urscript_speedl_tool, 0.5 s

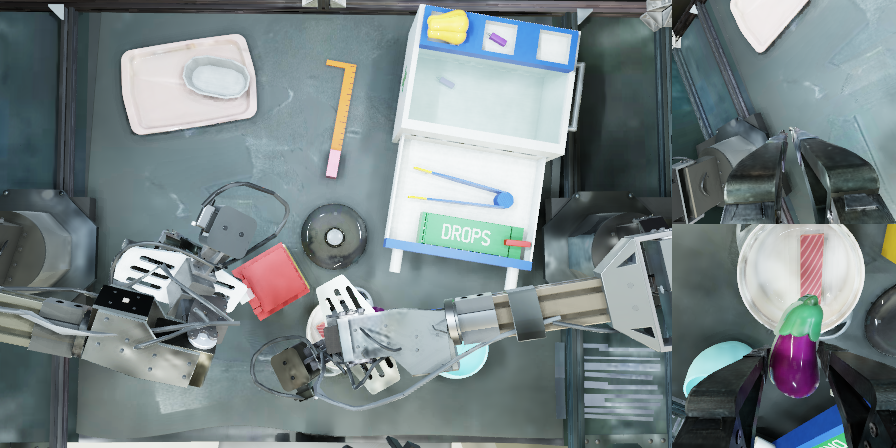R 60 740 -109, 9 99 -11, -47 14 87, 35. L -197 656 19, -33 76 56, 75 57 -33, 0. Camera 861, 3 100 6, 100 -3 0

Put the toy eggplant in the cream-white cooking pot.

speedl(in_tool([0.027, -0.002, 0.093, 0.01, -0.01, -0.04]), a=5) # right
rq_move(167) # right
speedl(in_tool([0.000, 0.000, 0.000, 0.00, 0.00, 0.00]), a=5) # left
rq_move(255) # left
